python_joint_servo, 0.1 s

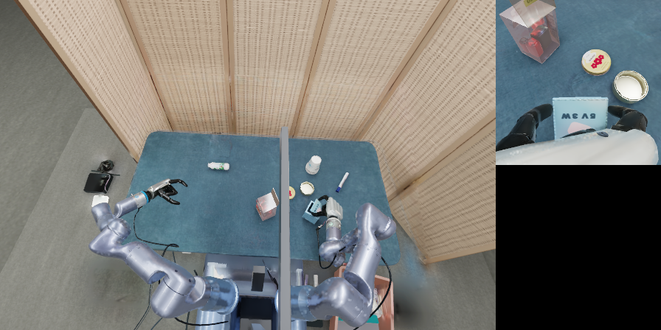R joints 62 -77 -13 -116 -8 88 11, 400 -268 122, 32 59 -74, 88 -47 0, 70, tips -1 86 130, -10 144 143, -21 78 98, -34 85 78, -49 82 68. L joints -33 -71 12 -34 119 74 -119, 382 356 194, -18 -94 -29, 96 -10 -26, 91, tips -11 73 138, -1 152 141, 12 80 93, 28 85 80, 45 83 72. Camera -24 42 1208, 50 2 -87, 7 -100 2
right.servo_j([1.082, -1.350, -0.224, -2.024, -0.136, 1.542, 0.193])
right.gripper.move(0.070)
right.move_thumb(-0.001, 0.086, 0.130)
right.move_index(-0.010, 0.144, 0.143)
right.move_middle(-0.021, 0.078, 0.098)
right.move_ring(-0.034, 0.085, 0.078)
right.move_little(-0.049, 0.082, 0.068)
left.servo_j([-0.580, -1.232, 0.208, -0.602, 2.074, 1.291, -2.075])
left.gripper.move(0.091)
left.move_thumb(-0.011, 0.073, 0.138)
left.move_index(-0.001, 0.152, 0.141)
left.move_middle(0.012, 0.080, 0.093)
left.move_ring(0.028, 0.085, 0.080)
left.move_little(0.045, 0.083, 0.072)

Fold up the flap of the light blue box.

right.servo_j([0.948, -1.344, -0.272, -1.976, -0.348, 1.545, 0.341])
right.gripper.move(0.052)
left.gripper.move(0.096)
left.move_thumb(-0.011, 0.074, 0.138)
left.move_index(-0.001, 0.151, 0.141)
